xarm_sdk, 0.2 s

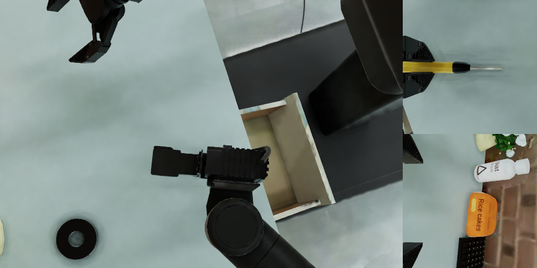R 483 -233 108, 82 10 -56, 13 -99 2, 108. L 251 110 37, 2 -1 -100, -38 -93 0, 16. Camera 305 150 905, -5 -15 -99, -96 29 0
right.set_servo_cartesian([482.7, -233.4, 107.8, 178.2, -55.6, 9.2])
right.set_gripper_position(850)
left.set_servo_cartesian([251.3, 109.9, 37.1, 179.7, -1.6, -22.1])
left.set_gripper_position(123)

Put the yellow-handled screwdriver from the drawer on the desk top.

left.set_servo_cartesian([259.2, 109.7, 33.1, 180.1, -0.8, -21.9])
left.set_gripper_position(0)
